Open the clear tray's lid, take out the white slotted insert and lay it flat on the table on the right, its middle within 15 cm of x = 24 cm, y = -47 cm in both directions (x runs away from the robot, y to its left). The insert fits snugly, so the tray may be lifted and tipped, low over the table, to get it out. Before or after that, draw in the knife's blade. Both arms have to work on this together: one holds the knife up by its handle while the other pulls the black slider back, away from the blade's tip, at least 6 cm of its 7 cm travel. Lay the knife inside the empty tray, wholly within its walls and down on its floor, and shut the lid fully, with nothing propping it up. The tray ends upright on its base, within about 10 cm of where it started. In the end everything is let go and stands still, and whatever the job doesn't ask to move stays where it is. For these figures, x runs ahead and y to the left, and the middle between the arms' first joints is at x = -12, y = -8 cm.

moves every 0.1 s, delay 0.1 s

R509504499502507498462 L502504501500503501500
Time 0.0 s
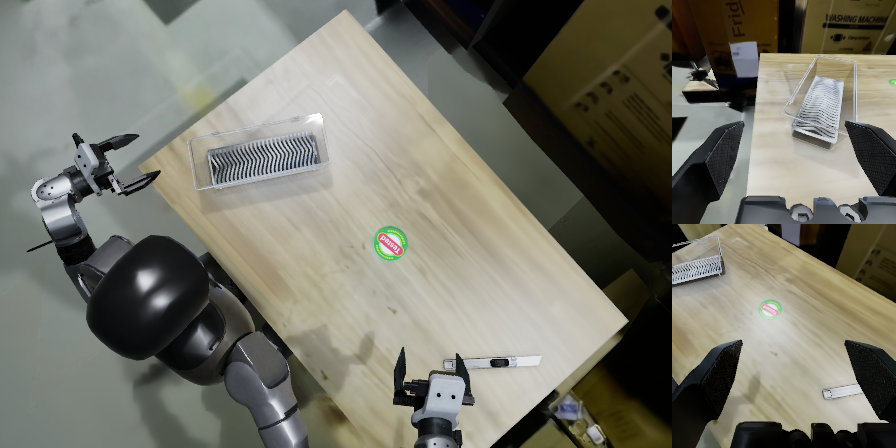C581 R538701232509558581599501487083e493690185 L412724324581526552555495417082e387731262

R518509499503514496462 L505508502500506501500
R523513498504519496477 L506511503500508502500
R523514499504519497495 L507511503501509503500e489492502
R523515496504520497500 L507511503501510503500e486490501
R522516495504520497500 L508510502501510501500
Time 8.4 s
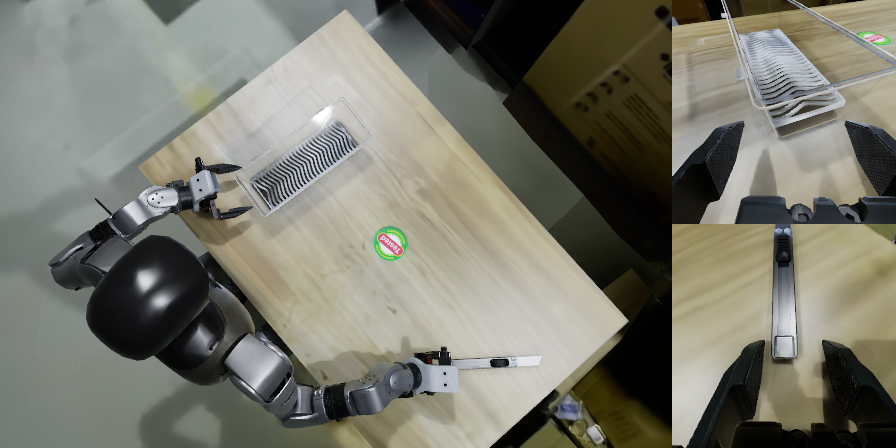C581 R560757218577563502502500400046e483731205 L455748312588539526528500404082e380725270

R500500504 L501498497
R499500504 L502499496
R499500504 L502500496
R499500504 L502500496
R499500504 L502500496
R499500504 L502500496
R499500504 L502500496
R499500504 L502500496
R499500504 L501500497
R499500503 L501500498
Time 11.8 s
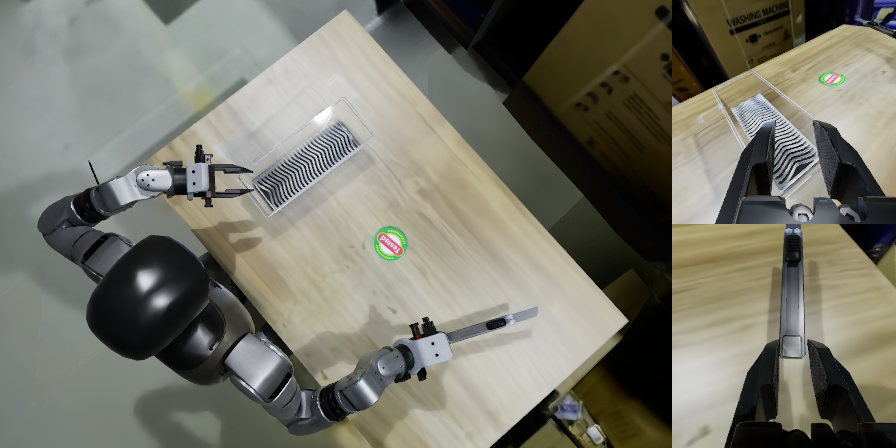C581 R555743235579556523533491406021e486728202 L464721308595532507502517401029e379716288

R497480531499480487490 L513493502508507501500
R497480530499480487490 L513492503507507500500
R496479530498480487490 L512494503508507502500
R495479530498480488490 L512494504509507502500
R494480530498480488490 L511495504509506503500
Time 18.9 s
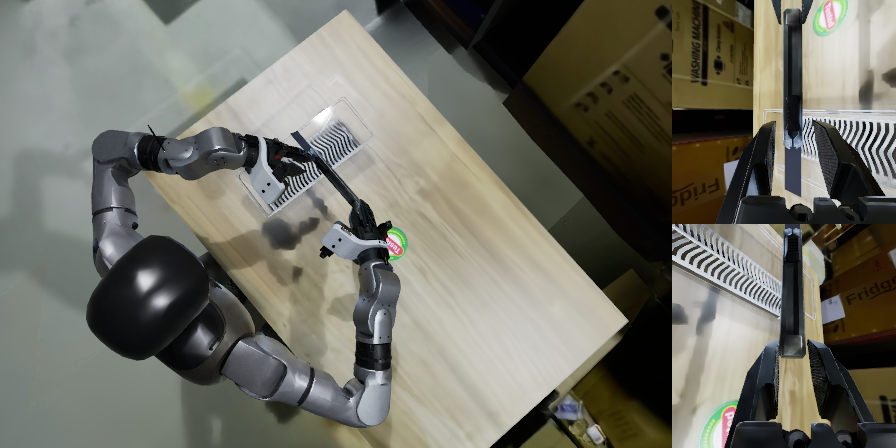C581 R511724298483545588554430547021e512708212 L490719315579562501445570455029e409700316

R502491503503500499490 L509498508502499498500
R502491503503500498490 L507497507
R502491503503500498490 L507496506502499498500
R502492502503500499490 L507495506502500498500
R502492502 L507495506502499498500
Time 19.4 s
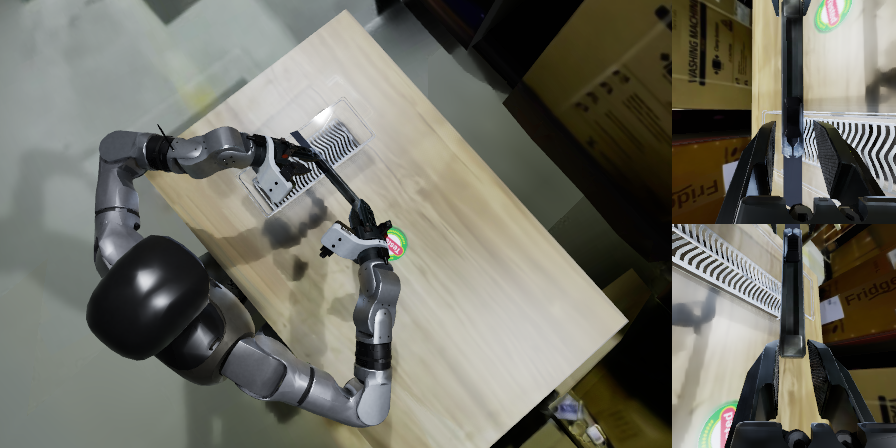C581 R511724298483545588553429546021e513708212 L492721316578562501445570455029e411701316

R502493502 L506496507502499498500
R502494502 L506495506502499497500
R502494502 L504494506502499497500
R502494502 L503493504502499498500
R501494502 L502494504
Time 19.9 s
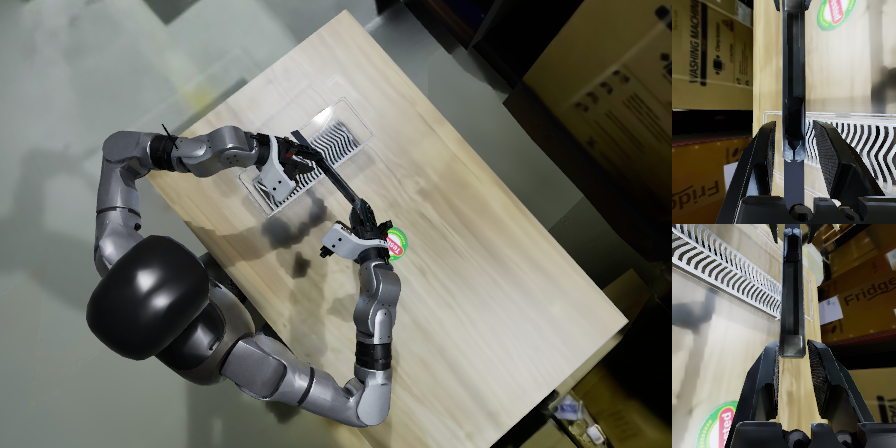C581 R511723298483545588553429546021e513708212 L494722316579562501445571455029e412701316

R501494502 L503494504
R501494502 L503493503
R501494502 L503493503
R501494502 L502492504
R501495501 L502492504
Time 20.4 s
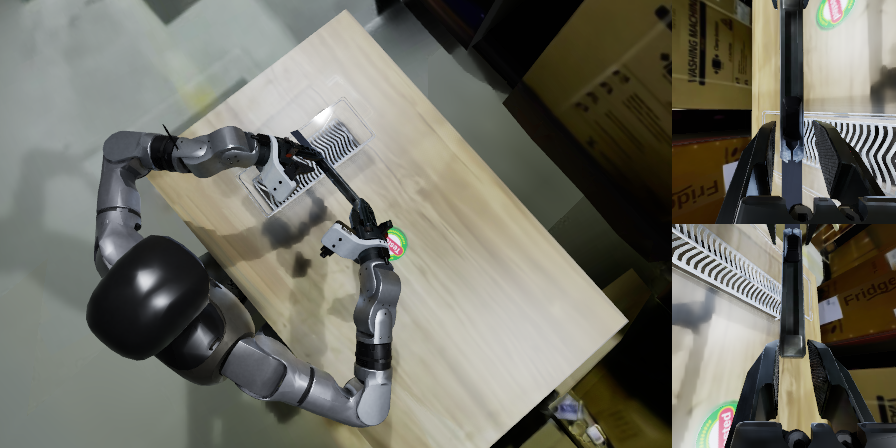C581 R511723298484544588553429546021e513708212 L494723316578562501445570455029e412702316

R501496501 L503492504
R500498501 L503492504
R500498500 L502492504
L502492504
L502492503
L502492503
L502493503
L502494503
L502494503
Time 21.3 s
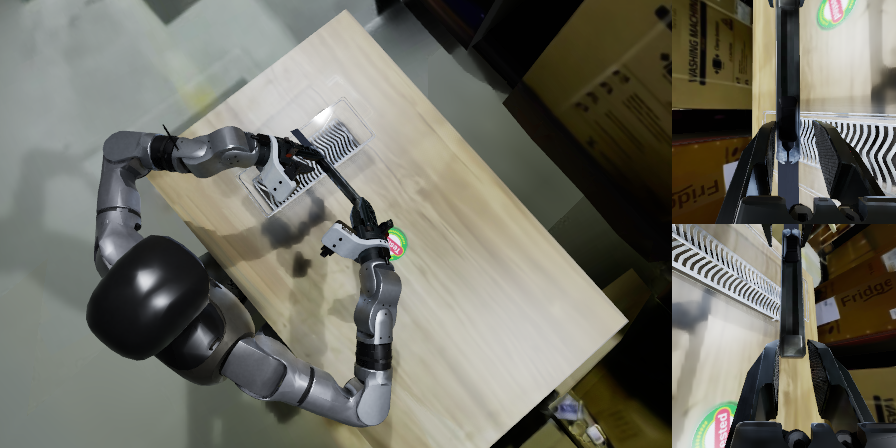C581 R511722298484543589553428545021e513708212 L494722316578562502445570455029e412702316

L502494503
L502494503
L502494503
L501494503
L501494503
L502494503
L501495503
L501494503
L502494503
L502495503
L501495503
L501494503
L502494503501500499472
L502493503501500499472
R502499501 L501494502501500499485
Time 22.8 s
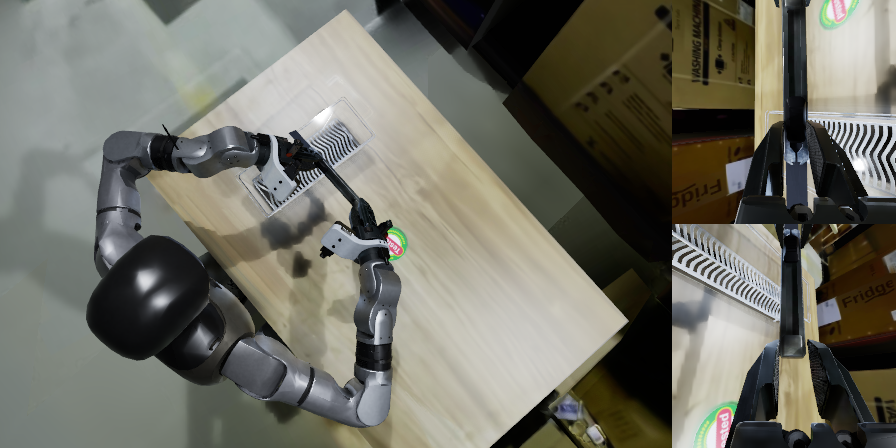C581 R511722298483544588553428546021e513708212 L494722317579561502446571456015e412701316

R502499501 L501495502501500499486
R502499501 L501495502501500499486
R502499501 L501495502
R502499501 L501495502
R502499501 L501495502
L500496502
L500497501
hold
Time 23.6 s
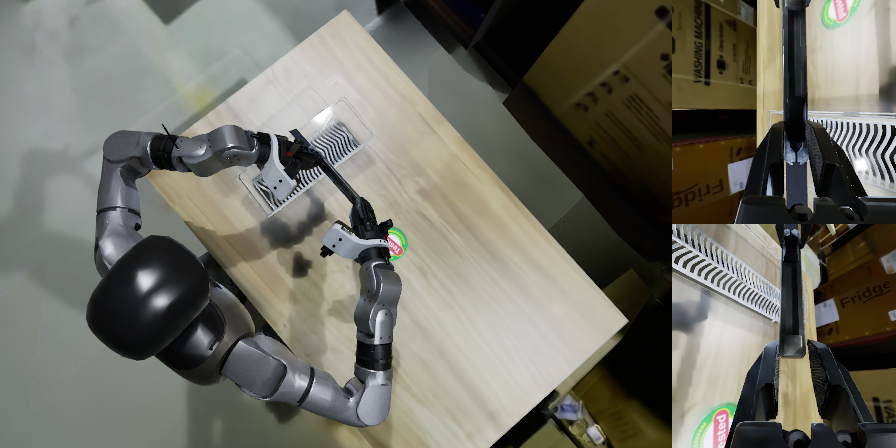C581 R511721298483543589552428545021e513707212 L494721317579561502446572456015e413701316

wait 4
L506499494
L512499487
L516500481
L517500479
L516500480
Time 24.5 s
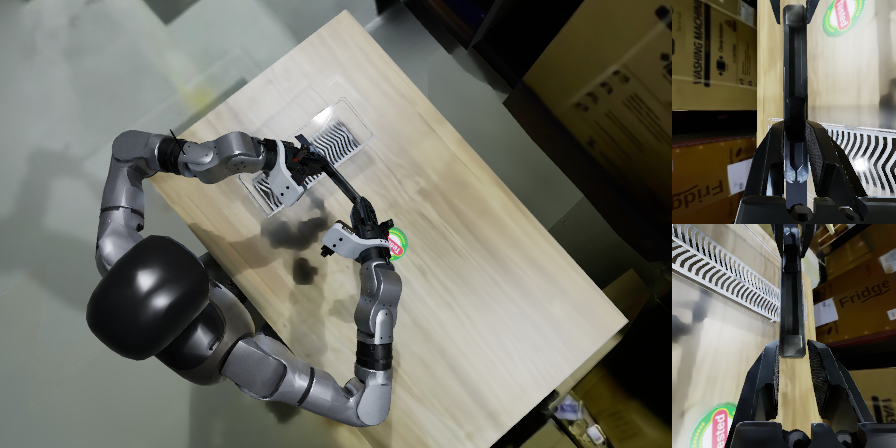C581 R511721299484542589553427544021e513707212 L498721314579561503446572456015e417701316

L515500482
L512500484
L508500489
L507500491
L507499491
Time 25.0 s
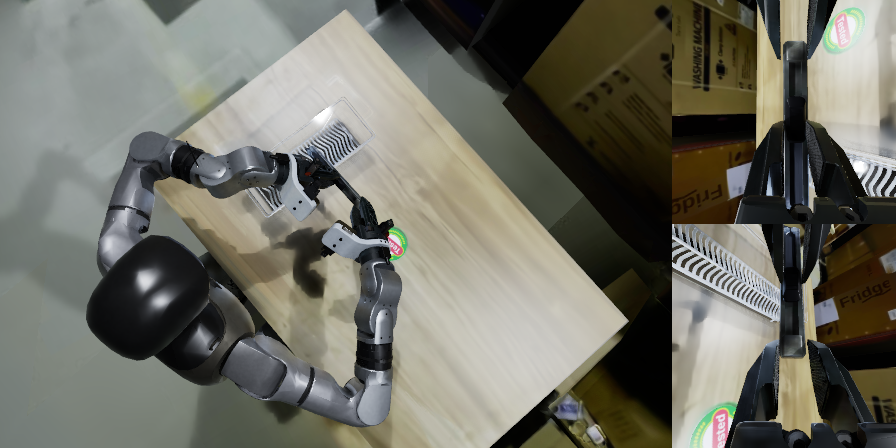C581 R511721298483543589553428545021e513707212 L502721308579561503446572455015e423702315

L507499491
L507499491
L506499491
L506499492
L506499492
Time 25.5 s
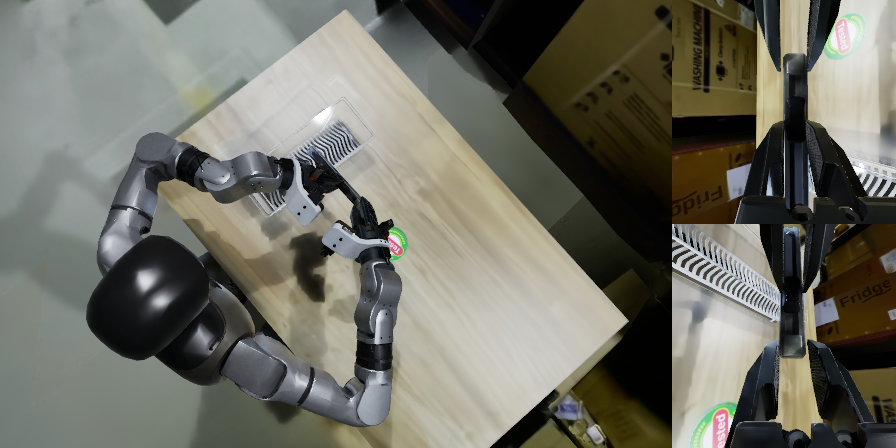C581 R511721298483543589553428545021e513707212 L504721306579561504446572455015e426702315

L506499493
L505499494
L503499495
L503499496
L503499496
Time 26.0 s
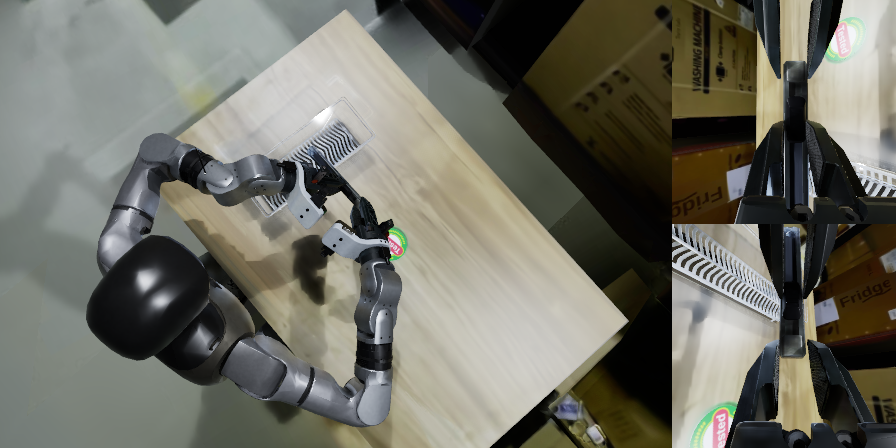C581 R511721298484543589553428545021e513707212 L505721305579561504446571455015e427702315

L503499495
L503499495
L503499496
L502499496
L502499496
L503498495
L503499495
L503499495
L503499495
L502498496500501499517
L502499496500501499517
L502499496500501499513
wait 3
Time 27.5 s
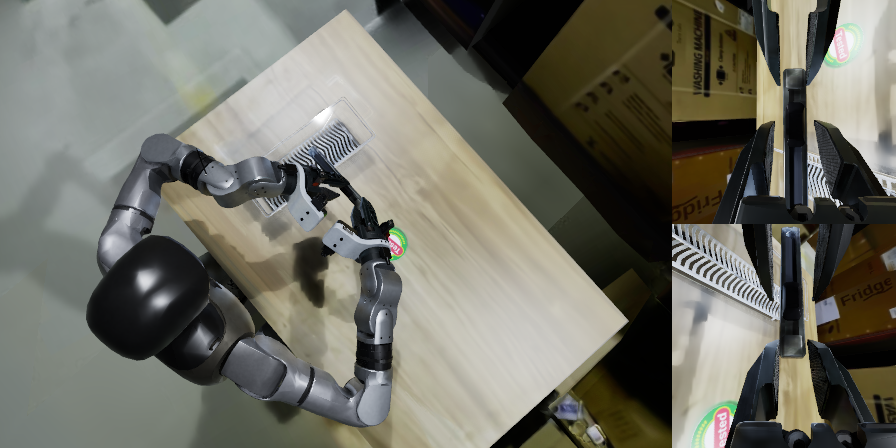C581 R512722298484543589553428545021e513707212 L506721303579561502446572456031e428702314

hold
L502501502
L502503503
L503504504
L503505504
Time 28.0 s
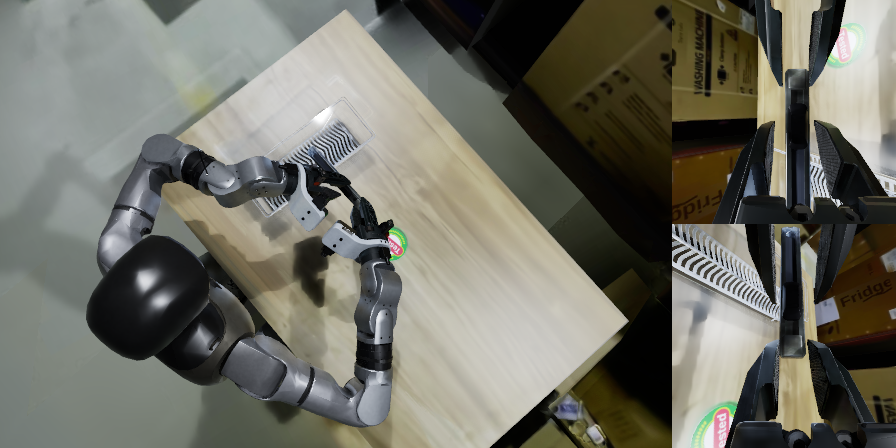C581 R511722298484543589553428545021e513707212 L506721304580560502447572456031e428702314

L503506504
L502506503
L501505502
L500504501
L499503501
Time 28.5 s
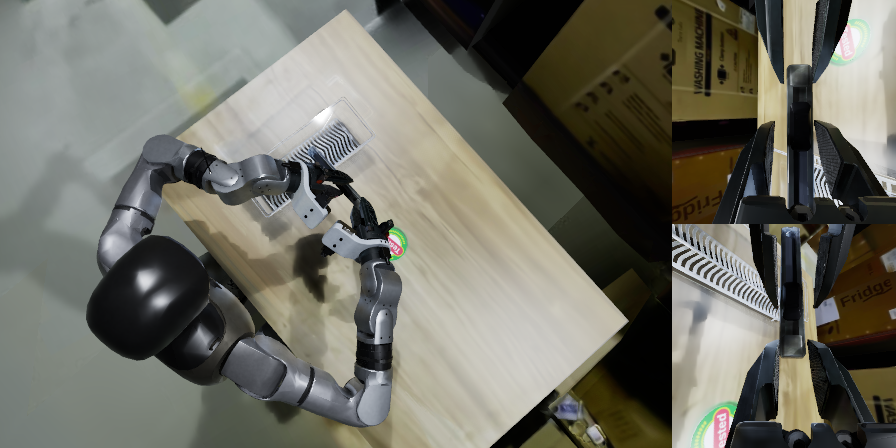C581 R511722298484543589553428545021e513707212 L507722305580560503447572456031e428703314

L499502501
L499502501
L500502501
L500502501
L499502501
L499502501
hold
L499502501
L499502500
L499502500
hold
L500502501500500500470
L500502501500500501470
L500501501501500500480
L500501501501500500480
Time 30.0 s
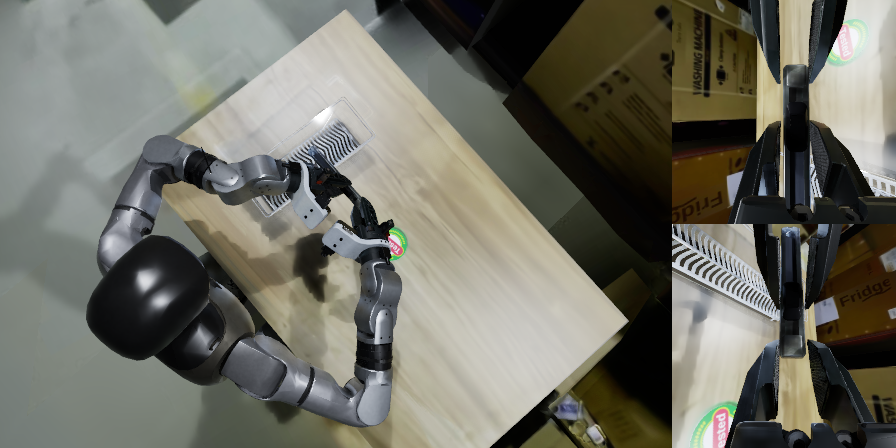C581 R512722298484543589553428544021e513707212 L507722305580560502447572456021e428703314

L500500502501500500480
hold
hold
hold
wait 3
R499500500500500500514
